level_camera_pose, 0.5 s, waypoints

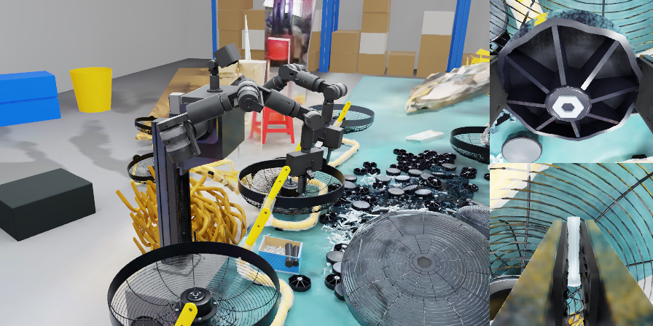R 222 721 1669, -6 100 1, -79 -4 -61, 5. L 332 683 1926, -7 99 10, -84 -11 53, 63. Base. Head 0 60. Camera 849, 0 34 94, 100 0 0
R556680667494600501421496439005 L583671731493599510416489553063 B500500500 E500500

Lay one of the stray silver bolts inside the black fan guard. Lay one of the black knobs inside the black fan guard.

R555682668496600500414497449000 L579675727495600507418492556023
